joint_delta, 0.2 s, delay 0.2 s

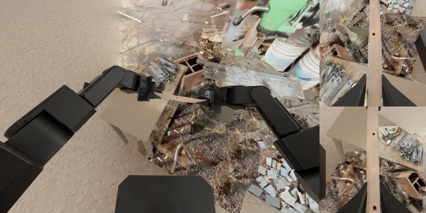R joints -21 27 26 -80 5 57 16, 559 -138 223, 36 60 -71, 93 -16 34, 20. L joints 39 -19 -46 67 -13 -59 -2, 587 36 225, 16 -67 -73, -92 16 -35, 23. Torso joints 60. Base. Camera 220 23 749, 51 2 -86, 1 -100 -1

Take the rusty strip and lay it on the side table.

R497500500500499500506536 L502503493500498491497477 B500500500
